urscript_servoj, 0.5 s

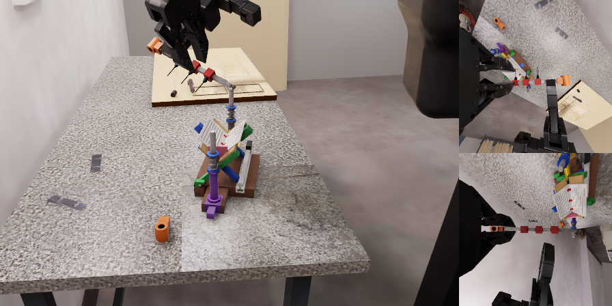R joints -115 -56 127 -104 17 -15 5, 539 -84 287, 47 70 -54, 4 59 80, 10. L joints -97 24 -86 -62 147 84 34, 453 10 290, -13 -44 -89, -54 -72 44, 28. Camera 242 755 499, 16 -86 -48, -98 -18 0
servoj([-2.0005, -0.9767, 2.2215, -1.8072, 0.3038, -0.2674, 0.0958]) # right
rq_move(230) # right
servoj([-1.7006, 0.4200, -1.4929, -1.0747, 2.5734, 1.4636, 0.5859]) # left
rq_move(185) # left

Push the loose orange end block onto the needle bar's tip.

servoj([-2.0535, -1.0118, 2.2140, -1.9721, 0.1350, -0.0880, 0.3194]) # right
rq_move(255) # right
servoj([-1.5348, 0.5647, -1.2160, -1.3422, 1.8557, 1.5559, 0.0811]) # left
rq_move(172) # left
